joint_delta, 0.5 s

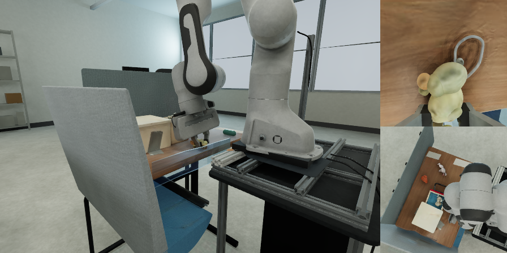R joints 17 23 -1 -171 -5 177 69, 197 62 21, -28 -10 -95, -3 -99 11, 25. Camera -238 576 229, 68 -70 -22, -72 -70 0

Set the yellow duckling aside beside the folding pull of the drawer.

R469369537506524288483498
